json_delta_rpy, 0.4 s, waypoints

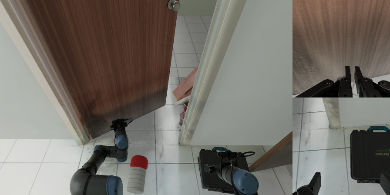R 373 -372 436, 51 1 -86, -2 -100 -2, 88. L 770 240 226, 82 29 -50, 32 -95 -1, 9. Camera 11 -19 1373, 67 3 -74, 5 -100 0

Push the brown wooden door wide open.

{"left": {"position": {"x": 82.5, "y": 8.4, "z": -25.5}, "rotation": {"roll": 0.7, "pitch": -3.8, "yaw": 1.9}, "grip": 0.00}}
